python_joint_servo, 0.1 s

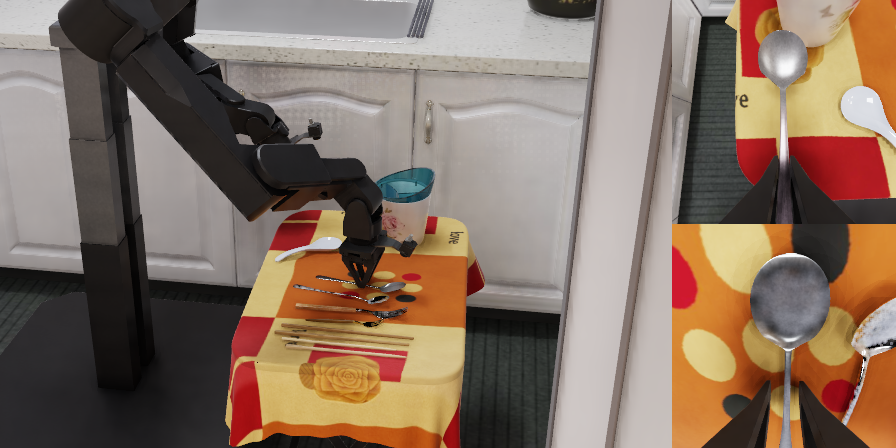R joints -43 6 81 -63 -90 -65 43, 523 -35 18, 1 0 -100, -21 -98 0, 22. L joints -18 -33 -35 117 20 41 -45, 362 218 99, 58 -1 -81, -1 -100 0, 9. Torso joints 123. Base. Camera 752 -1802 1052, -14 88 -46, 99 16 0
right.servo_j([-0.758, 0.113, 1.417, -1.103, -1.573, -1.141, 0.751])
right.gripper.move(0.022)
left.servo_j([-0.316, -0.567, -0.606, 2.041, 0.355, 0.724, -0.788])
left.gripper.move(0.009)
torso.move(0.123)
base.move(0.000, 0.000, 0.000)

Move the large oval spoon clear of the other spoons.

right.servo_j([-0.754, 0.110, 1.414, -1.095, -1.572, -1.135, 0.749])
right.gripper.move(0.020)
left.gripper.move(0.000)
